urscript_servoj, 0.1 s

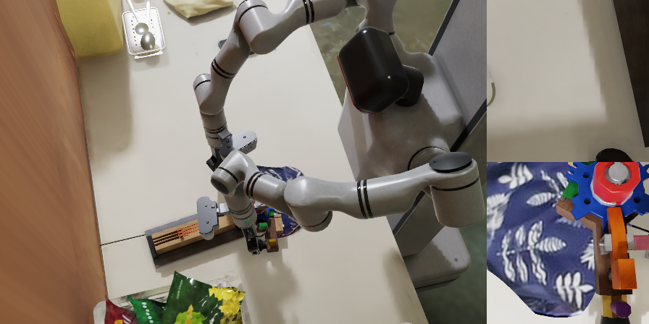R joints -85 -97 -40 -54 5 -37 69, 346 -125 24, -7 13 -99, 92 40 -1, 29. L joints -81 -113 150 34 95 79 137, 313 103 24, -15 18 -97, -11 -98 -17, 32. Camera 436 542 1385, -9 -44 -89, -98 21 0
servoj([-1.4873, -1.6918, -0.6998, -0.9460, 0.0846, -0.6517, 1.2117]) # right
rq_move(141) # right
servoj([-1.4084, -1.9752, 2.6097, 0.5881, 1.6620, 1.3833, 2.3875]) # left
rq_move(127) # left

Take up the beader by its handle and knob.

rq_move(255) # right
servoj([-1.4096, -1.9774, 2.6091, 0.5766, 1.6574, 1.3830, 2.3966]) # left
rq_move(255) # left
